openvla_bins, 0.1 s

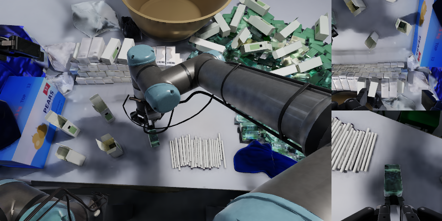R -59 56 737, 2 65 76, -95 25 -20, 16. L -342 -130 461, 4 -2 100, -100 -4 4, 88. Camera 756, -2 -43 -90

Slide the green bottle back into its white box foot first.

128 127 127 132 126 128 0 128 128 128 128 128 128 255
